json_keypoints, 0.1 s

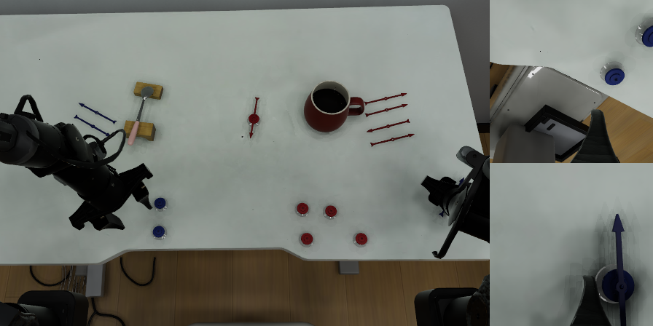R 230 -400 26, 37 -31 -88, -62 -78 1, 42. L 193 202 106, -13 -25 -96, 58 -81 13, 51. Camera -1 5 855, 35 0 -94, -2 -100 -1
{"right": {"points": [185.9, -363.4, 131.6, 249.5, -375.8, 25.9, 210.8, -424.5, 26.6]}, "left": {"points": [208.9, 231.3, 220.9, 213.4, 173.1, 110.2, 172.3, 230.5, 101.2]}}

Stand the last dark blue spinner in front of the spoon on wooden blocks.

{"right": {"points": [189.1, -365.1, 122.0, 252.9, -375.9, 16.3, 215.2, -425.0, 16.7]}, "left": {"points": [208.9, 231.4, 220.8, 213.6, 173.0, 110.2, 172.1, 230.8, 101.1]}}
